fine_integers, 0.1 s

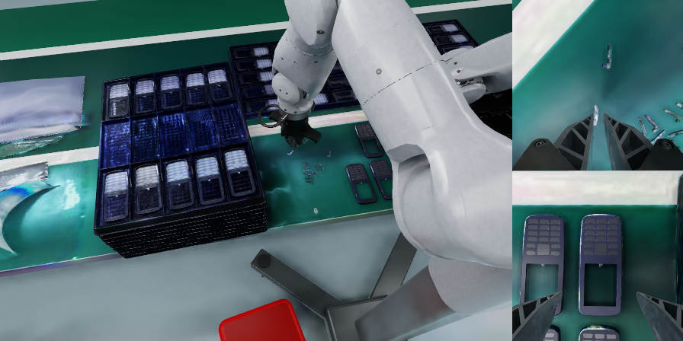R 394 -44 58, 25 0 -97, 0 -100 0, 65. L 417 251 28, 4 -4 -100, -72 -69 0, 9. Camera -125 440 762, 55 -9 -83, -17 -99 -1
39390,-4431,5788,-31157,31,-4019,6478,41728,25075,2759,28681,-12201,764,861

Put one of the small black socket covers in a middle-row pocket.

39381,-4433,5777,-31160,28,-4014,6626,41949,24864,2241,28829,-12043,710,796
